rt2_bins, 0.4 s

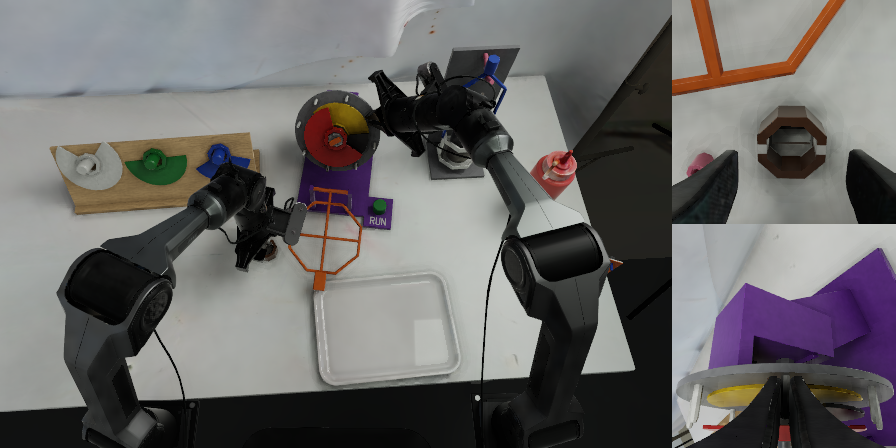R 525 -85 184, 49 51 -70, -49 -50 -71, 5. L 334 134 47, -1 0 -100, -97 26 1, 57. Camera -5 -8 871, 42 0 -91, -2 -100 -1

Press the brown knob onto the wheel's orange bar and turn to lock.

0 128 128 128 128 128 128 255 128 128 128 128 128 128 108
